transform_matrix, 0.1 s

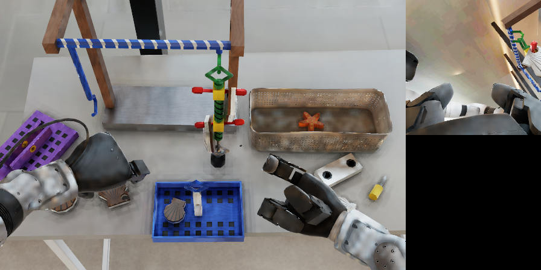R 289 -71 164, -4 56 83, 83 48 -29, 46, tips -23 71 126, -21 125 117, -53 60 57. L 336 189 21, 24 9 -97, 39 -92 1, 61, tips 6 46 129, 6 118 134, 42 40 58. Camera -3 -1 702, 55 5 -83, 6 -100 -2
right matrix: 0.558 0.829 -0.037 0.289 -0.674 0.479 0.562 -0.071 0.484 -0.289 0.826 0.164; gripper: 0.046; thumb: -0.023 0.071 0.126; index: -0.021 0.125 0.117; middle: -0.053 0.060 0.057
left matrix: 0.888 0.390 0.242 0.336 0.379 -0.921 0.094 0.189 0.260 0.008 -0.966 0.021; gripper: 0.061; thumb: 0.006 0.046 0.129; index: 0.006 0.118 0.134; middle: 0.042 0.040 0.058

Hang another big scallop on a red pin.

right matrix: 0.558 0.829 -0.035 0.289 -0.675 0.478 0.561 -0.071 0.482 -0.289 0.827 0.164; gripper: 0.052; index: -0.021 0.124 0.117; middle: -0.053 0.060 0.056
left matrix: 0.891 0.389 0.233 0.334 0.377 -0.921 0.095 0.189 0.252 0.003 -0.968 0.010; gripper: 0.068; thumb: 0.006 0.047 0.129; index: 0.006 0.117 0.134
